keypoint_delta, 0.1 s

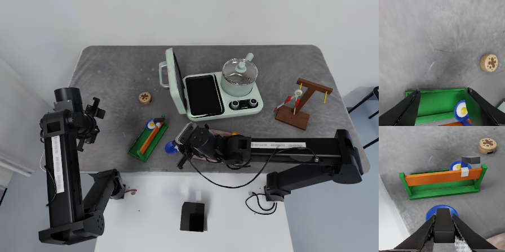R -44 676 311, -67 60 44, 56 2 83, 17. L -328 639 364, -9 87 49, 33 -44 84, 46. Camera 860, -1 87 49, 100 1 0

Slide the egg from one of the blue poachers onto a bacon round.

R474504497479451517458450490 L500500500502498504499502497
